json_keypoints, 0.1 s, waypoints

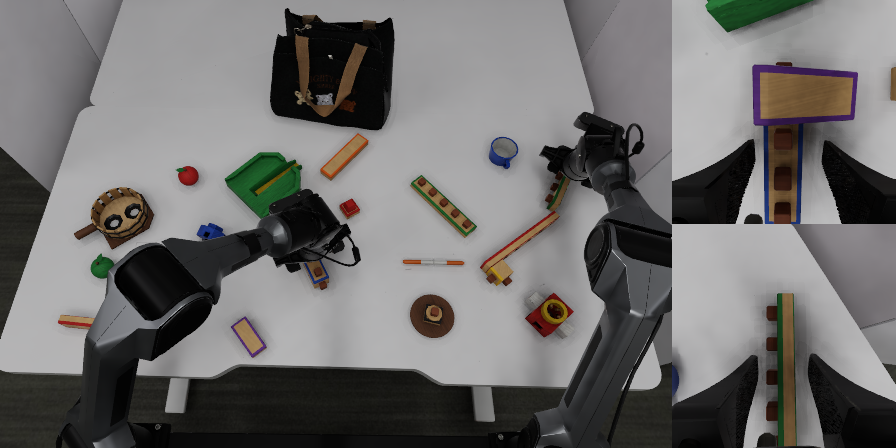R 542 -482 37, 43 -24 -87, -49 -87 0, 46. L 341 48 26, 17 8 -98, 45 -89 1, 61. Camera -3 -9 848, 44 1 -90, 3 -100 0
{"right": {"points": [490.2, -452.7, 141.7, 557.9, -453.1, 37.3, 525.6, -510.6, 37.3]}, "left": {"points": [320.7, 38.6, 144.1, 359.3, 11.5, 26.5, 322.7, 84.2, 25.9]}}

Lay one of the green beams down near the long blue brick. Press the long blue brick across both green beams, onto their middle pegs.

{"right": {"points": [491.7, -455.5, 137.5, 559.6, -456.1, 33.4, 528.5, -513.1, 33.7]}, "left": {"points": [323.5, 44.4, 137.4, 359.9, 17.7, 19.1, 323.0, 89.7, 19.2]}}
